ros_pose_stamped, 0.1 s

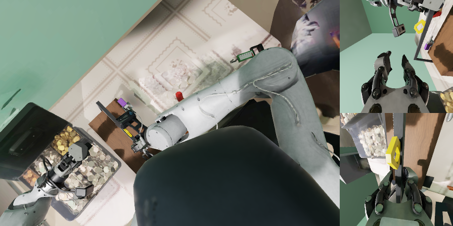R 250 132 164, 3 53 -85, 39 -79 -48, 25. L 289 278 268, 46 -88 10, 5 -8 -100, 27. Camera 190 20 1054, 15 -5 -99, -32 -95 0
right_pose: {position: {x: 0.2498, y: 0.1321, z: 0.1638}, orientation: {x: -0.942, y: -0.189, z: -0.071, w: 0.268}}
right_gripper: {position: 0.0254}
left_pose: {position: {x: 0.2889, y: 0.2783, z: 0.2684}, orientation: {x: -0.158, y: 0.654, z: -0.719, w: 0.175}}
left_gripper: {position: 0.0265}

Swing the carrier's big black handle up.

right_pose: {position: {x: 0.2437, y: 0.1409, z: 0.1658}, orientation: {x: -0.942, y: -0.192, z: -0.069, w: 0.268}}
right_gripper: {position: 0.0244}
left_pose: {position: {x: 0.2889, y: 0.2782, z: 0.2684}, orientation: {x: -0.158, y: 0.654, z: -0.719, w: 0.175}}
left_gripper: {position: 0.0258}
